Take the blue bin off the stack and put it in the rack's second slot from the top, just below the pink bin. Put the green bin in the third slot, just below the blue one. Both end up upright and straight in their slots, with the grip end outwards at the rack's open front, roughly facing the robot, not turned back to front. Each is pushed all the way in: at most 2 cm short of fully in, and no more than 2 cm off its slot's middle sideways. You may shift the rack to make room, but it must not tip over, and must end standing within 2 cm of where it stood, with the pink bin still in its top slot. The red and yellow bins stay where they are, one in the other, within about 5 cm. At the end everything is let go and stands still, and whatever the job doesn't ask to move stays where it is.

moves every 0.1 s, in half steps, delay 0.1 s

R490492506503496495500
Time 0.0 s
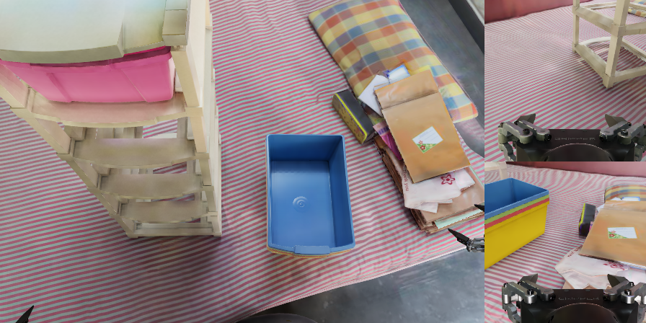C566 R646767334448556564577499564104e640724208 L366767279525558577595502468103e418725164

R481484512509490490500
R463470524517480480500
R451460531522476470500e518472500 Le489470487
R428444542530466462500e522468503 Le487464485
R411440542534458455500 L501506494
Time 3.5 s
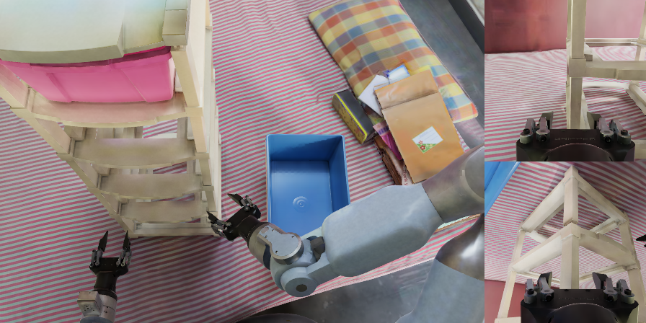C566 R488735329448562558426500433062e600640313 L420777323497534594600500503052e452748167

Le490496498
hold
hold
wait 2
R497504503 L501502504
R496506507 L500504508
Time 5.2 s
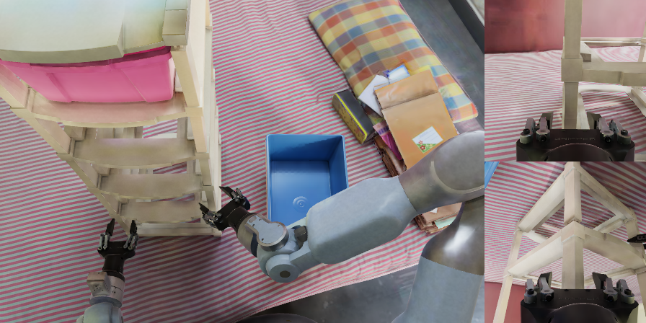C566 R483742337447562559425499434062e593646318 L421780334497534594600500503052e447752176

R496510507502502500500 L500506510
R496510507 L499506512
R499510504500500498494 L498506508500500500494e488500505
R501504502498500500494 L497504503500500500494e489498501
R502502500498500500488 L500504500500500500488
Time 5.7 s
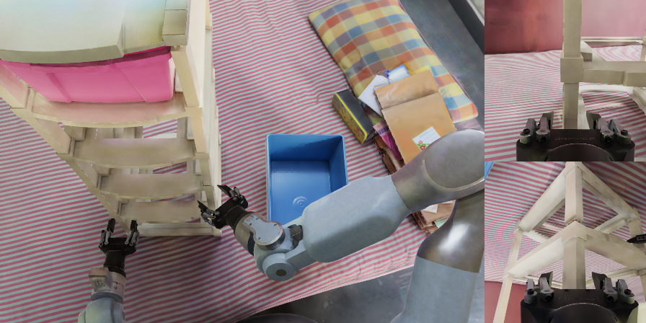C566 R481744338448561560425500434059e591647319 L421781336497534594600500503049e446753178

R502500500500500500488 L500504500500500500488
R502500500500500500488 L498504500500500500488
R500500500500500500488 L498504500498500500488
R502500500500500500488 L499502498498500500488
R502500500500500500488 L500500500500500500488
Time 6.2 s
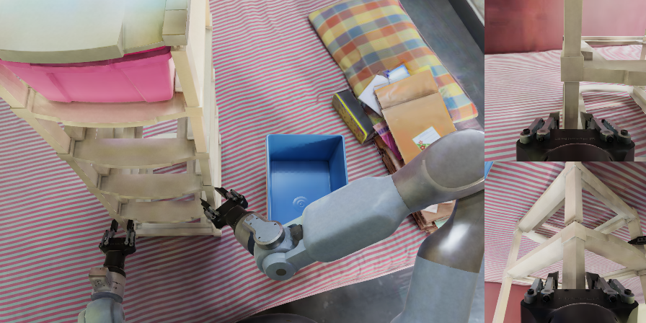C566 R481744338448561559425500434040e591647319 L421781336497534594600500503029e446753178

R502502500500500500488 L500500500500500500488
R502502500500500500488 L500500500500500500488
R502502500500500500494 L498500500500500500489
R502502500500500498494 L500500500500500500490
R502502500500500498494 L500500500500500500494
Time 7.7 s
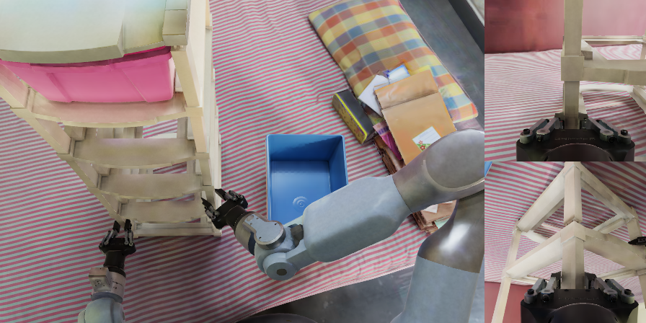C566 R481744338447561559425499433034e592647318 L421781336497534594600500503018e446753178

R497496528500490500500 L498494500500490500500
R494496540500486500500 L496494501500484500500
R500500500500500500500 L500500500500500500500
R500500500500500500500 L500500500500500500500
R491504485498494500500 L492500498
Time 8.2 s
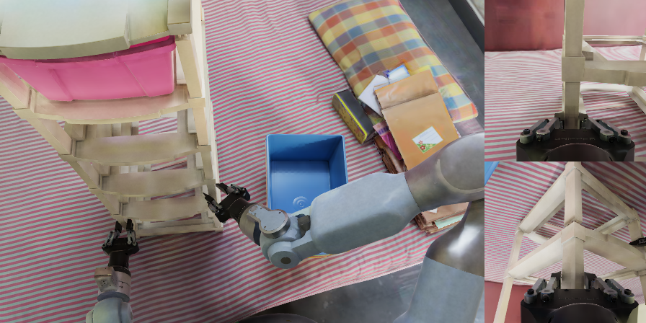C566 R482744341445562556429500429034e596646317 L422781336492534594600500509018e450754178

R495502488
R496502491
R496502491
R496500493500496500508 L498498501500498500508
R495500495 L498498501
R493500502500492500500 L496498499500494500500
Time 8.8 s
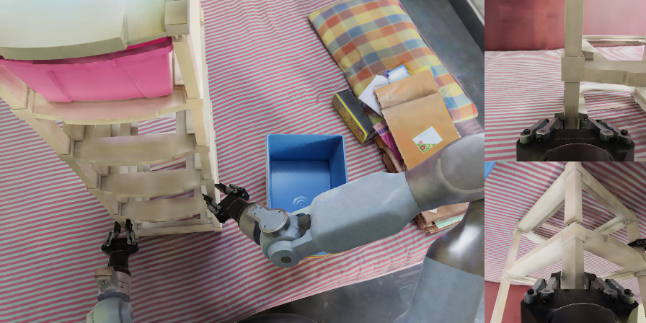C566 R481744341444562555430500428034e597646316 L421781336490535593599500511018e451755178

R491500510498488500500 L496498499500490500500
R490498522498486501500 L498498501500488500500e498498500
R489498534500486502500 L498498501500486500500e494498499
R489498543502486500500 L500498500500484500508
R490496547502486500500 L500498500502484500500
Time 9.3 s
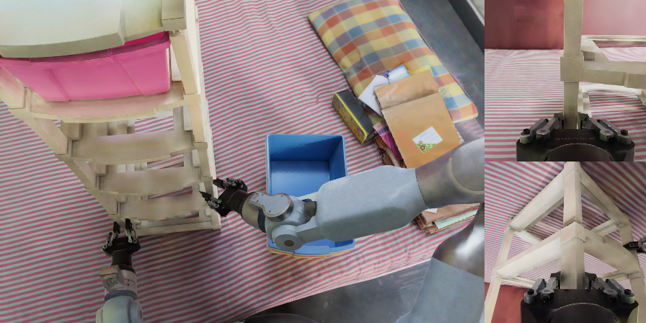C566 R480744344438562548438499422035e601646315 L420781336479535591597500523021e452755178

R500500500500500500500 L500500500500500500500
R500500500500500500500 L500500500500500500500
R485504476498486500500 L486500497500494502500
R490502491498492501500 L496502499
R495502495
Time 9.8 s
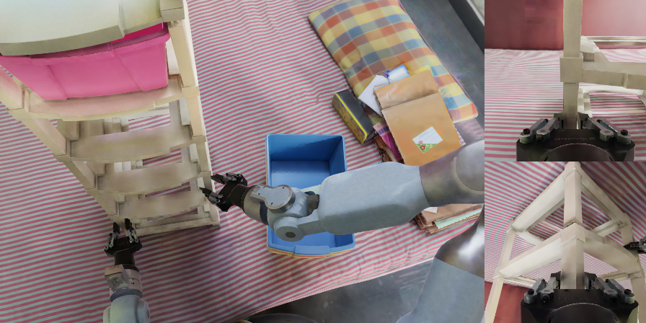C566 R479744345436562545442499418035e602646315 L419781335475534591596500526021e455756178

R495502495
R495502495
R495502495
R496502493498498500527
R496502493498498500527
R497500497500500500519
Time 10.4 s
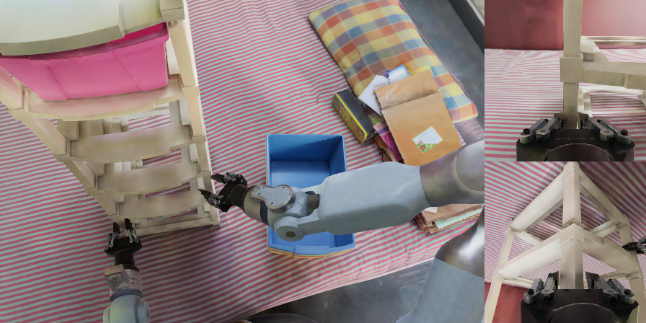C566 R479744345436563544443499418049e602646315 L419781335475534591596500526021e455756178

R497500497500500500505
R497500497
R497500497
R497500497
R504500493
R513500489
R530500481500504500500
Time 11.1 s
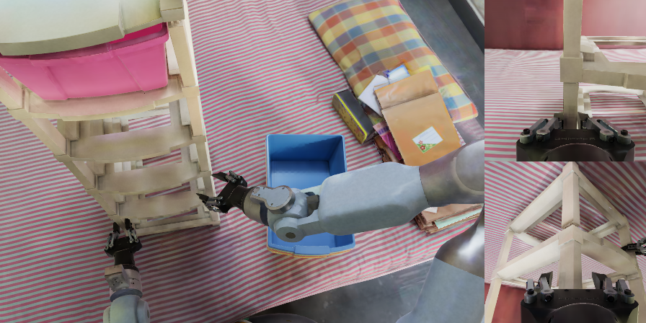C566 R479744344436563544443499418061e603646315 L419781335475534591596500526021e455756178

R544502474502508500500
R534516461501512502500
R523528456500516502500
R514550450500518500500
R510562453502522500500
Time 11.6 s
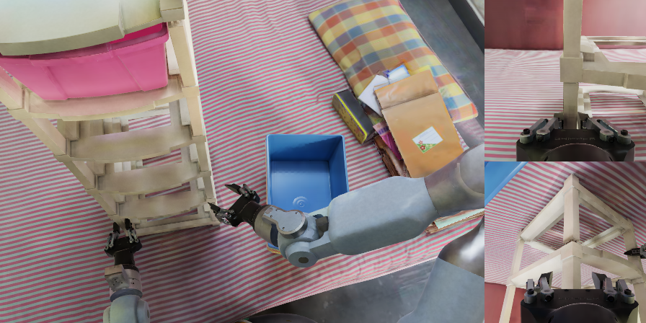C566 R488748338442560555432500427061e601651316 L419781335475534591596500526021e455756178

R506558460498516500500
R503560470498516500500
R504564484501524502500
R502560482500516500500e458592527
R492556500500518500500e473602518
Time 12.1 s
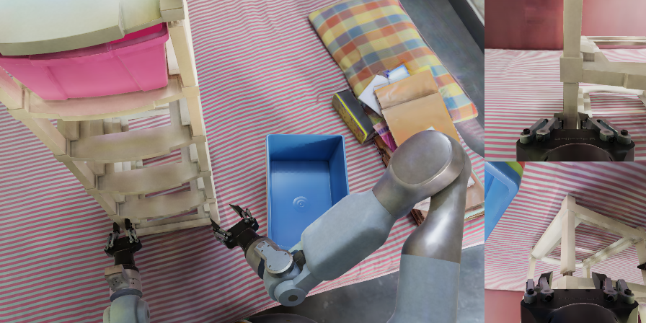C566 R489762331451559564421500439061e585664325 L419781335475534590596500526021e455756178

R485560521501526502500
R480550516501518502500
R479544526500510502500e492574500
R477542534500508500500e507572496
R483544535500508500500
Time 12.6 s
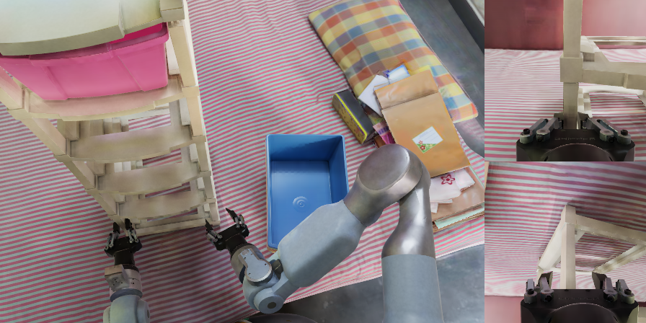C566 R485775335460558571413500451061e578684327 L419781335475534590596500526021e455756178

R486524523
R488516522
R487514519e503520497
R489514520e503522497
R492512517
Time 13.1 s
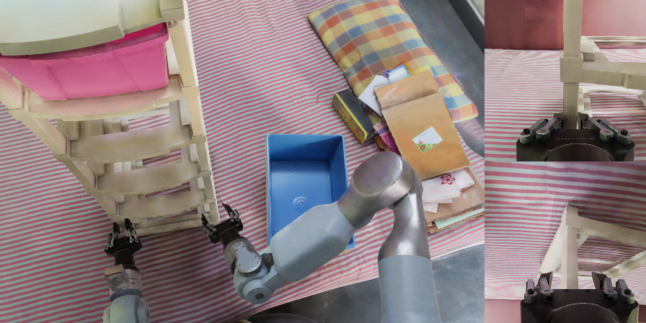C566 R481781341461558572412500452061e578691326 L419781335475534590596500526021e455756178

R496510517
R495508513
R495506513
R495506513
R493506513
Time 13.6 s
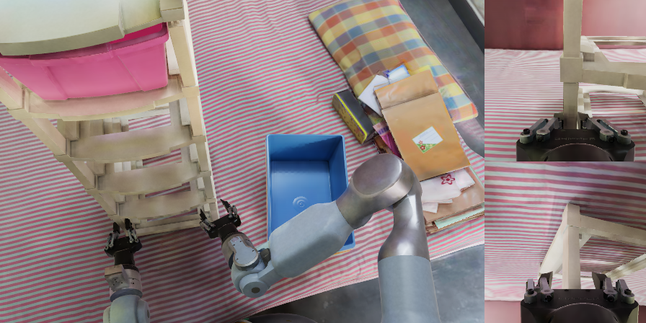C566 R480783344462558572412500453061e578693326 L419781335475534590596500526021e455756178

R496504507
R498500501500502500495
R498500500500502500495
R496500499500500502491
R498500501500500502491
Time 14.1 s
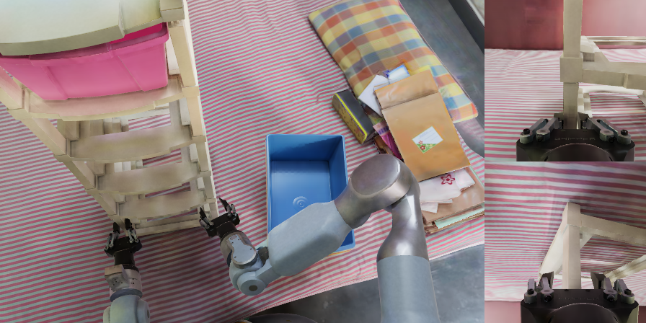C566 R480784345462558572412500453056e577693326 L419781335475534590596500526021e455756178

R498500500500500500491
R500498502500500500491
R500498502500500500491
R500498502500500500491
R500500500500500500491
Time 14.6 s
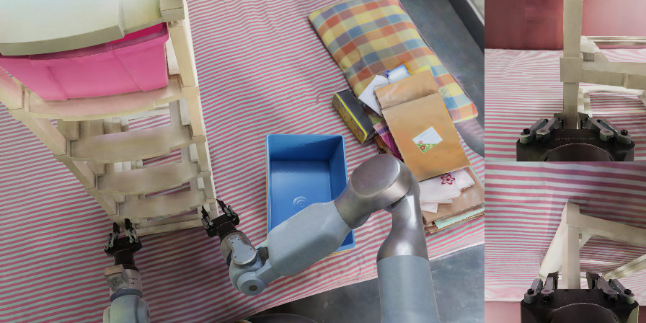C566 R479784345462558572412500453041e577694326 L419781335475534590596500526021e455756178

R500500500500500500491
R500498502500500500491
R500498502500500500491
R498498500500500500491
R496498499500500500491
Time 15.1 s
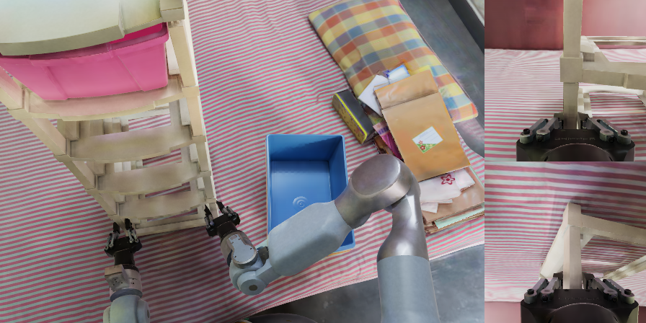C566 R480784346463558572411500454026e578694326 L419781335475534590596500526021e455756178

R496498499500498502491
R496498499501498502495
R494498499501498502495
R496498501500498500495
R496498501500500500506
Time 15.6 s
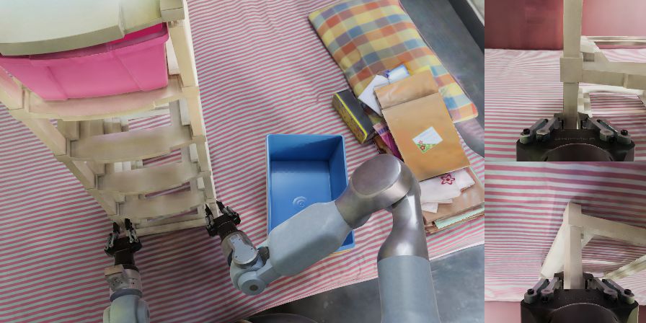C566 R480784346462558572411500454026e578694326 L419781335475534590596500526021e455756178

R494498499
R496498499
R496498499
R494498499
R496498499
R496498499
R494498499
R496498499
R496498499
R494498499
R496498499
R496498499
R494498499
R496498499
R496498499
R494498499
R496498499
R496498499
R494498499
R496498499
R496498499
R496498499
R496498499
R495496503 L500498500500498500506
R494496507
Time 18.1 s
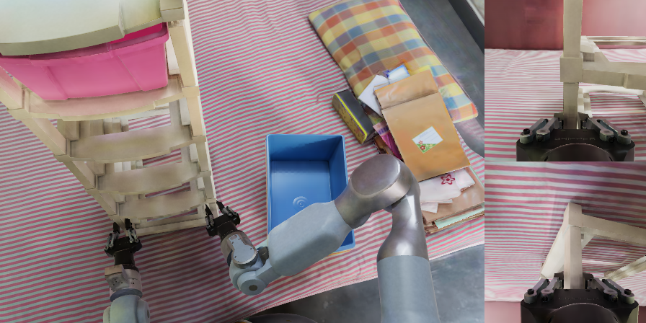C566 R480784346463558572411500454026e578693326 L419781335475535590596500527021e455756178

R493496513 L500498500500496500500e478494497
R491496520500496500500 L500498500500494500500e474494498
R493496519
R493494519 L504498501500496500500
R492494523 L504498501500494500500
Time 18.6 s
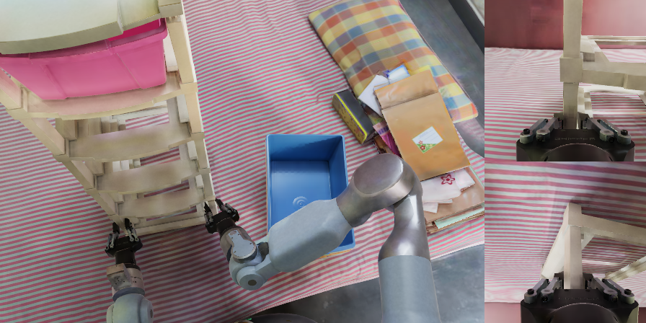C566 R479784348462559571412500453026e578693326 L418781335471535589595500530021e453755178

R493494521 L504498501e478494499
R493494521 L504498501502498500500e470492497
R492496523501498502500 L504498501501496502500
R493494519
R493494519 L504500501500496498500
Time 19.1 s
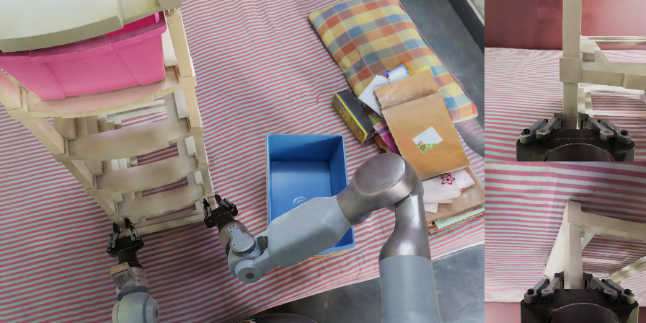C566 R478784352461559571412499452025e579692326 L418781335467534588594501535021e451755179

R493494521502498500506 L502498500500496498500e487498503
R493494521 Le479496503
R493494521 L504498501500496502500
R500500500500500500500 L500500500500500500500
R500500500 L500500500500500500500
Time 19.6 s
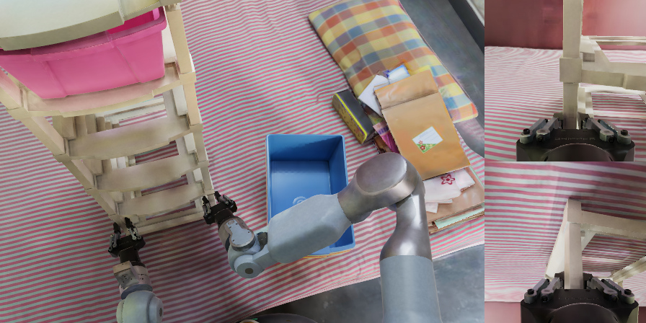C566 R477784354461559571413500451025e579692326 L418781335464535587593501538021e450755179

hold
hold
hold
hold
R498496500500498500490 L498496500500500500490
R498492500 L498492500
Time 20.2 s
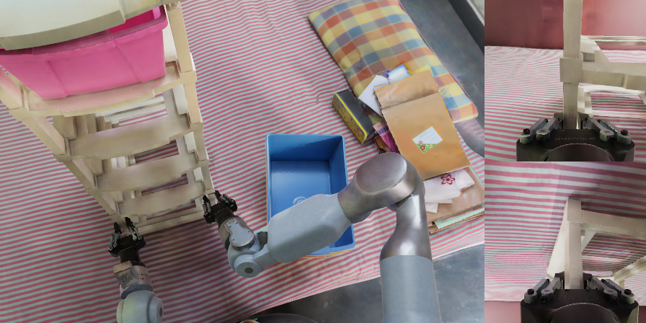C566 R478784354461558571412500452024e579692326 L418781335465535587593500538021e450755180

R498490501 L498490500
R495488505 L498488500502496500490
R492490515 L496490499502494500490e486498505
R488490524e493482502 L496492501501492502490e484498506
R486488530e491480502 L495490503501494502490
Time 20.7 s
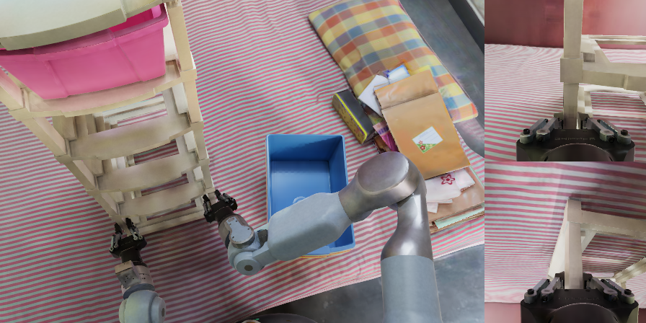C566 R477784355461560570413500451024e580691326 L419781335462536585592500540021e450755180

R486490532 L497490503502494500490
R486492532502498500490 L497492503502492500490
R486492532 L497492503502492500490
R486490532501498502490 L497492503502494500490e487502509
R485492529 L497492503502494500490e481500510
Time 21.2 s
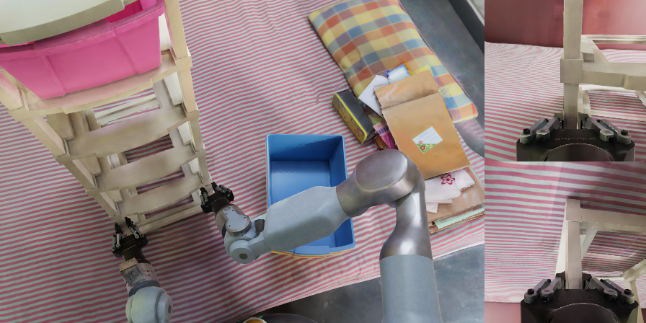C566 R475784361460560569413500450021e578689327 L418781334457536583589500546020e451757182

R484492531 L497492503501494502490
R484492531502498500490 L499492504502492500490
R487492519e491488502 L498492501
R489492518 L498492501e482498506
R488492516 L496492501501496502490e478498507
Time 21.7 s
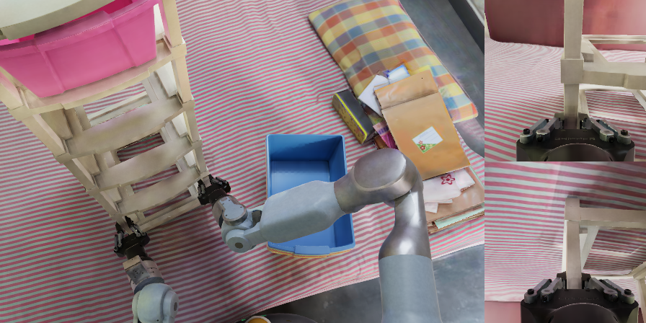C566 R472784367459560569414500449019e577688327 L418780334453536580586500551019e451758184

R487492517 L497492503
R491492512 L497492503
R491492510 L497492503502498500490
R489492510 L498492501
R492498508 L495496503e484498506
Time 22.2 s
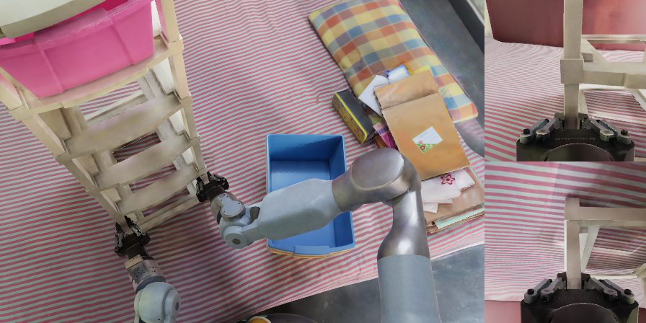C566 R471783369459560569414500449018e576688327 L418780334451536579585501552019e448757185

R494504507 L497502503e480496505
R496502507
R497502505
hold
hold
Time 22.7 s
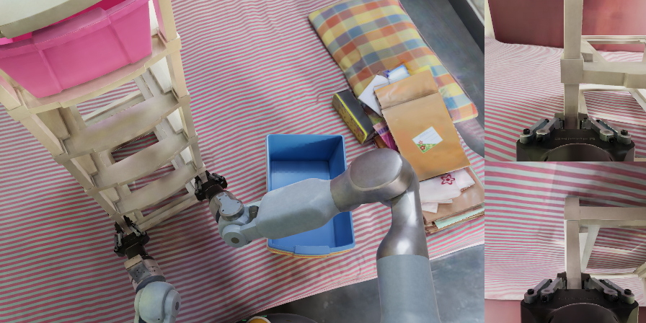C566 R470784370458559569414500448019e575688327 L417781335450535579585501553019e447757185

hold
hold
R500502502500500502520 L502500500500498500516
R500502502500500502520 L502500500500498500516
R504500501502500500516 L502500500500500500512
R503500503502500500505
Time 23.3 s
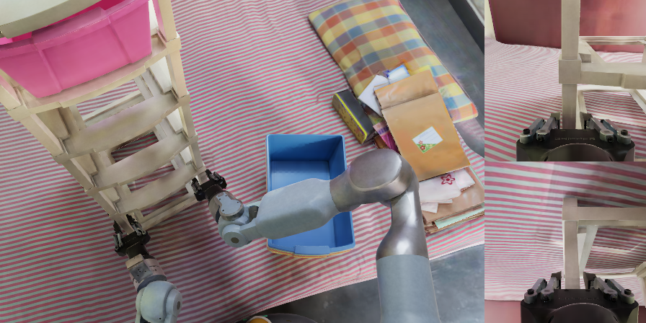C566 R469783370457558569415499448037e575688327 L418780335450535579585501553033e447757185

R504502501
R506502501
R505502503
R510496492
R515490483
R525476465
R532464454
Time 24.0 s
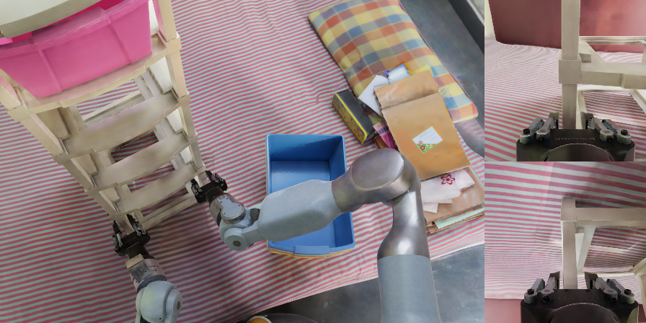C566 R470782367457558569415499448038e577687327 L418780335450535579585501553033e447757185

R525470459
R525464465 Le485496501
R535452467 Le484496500
R537444466
R520466476
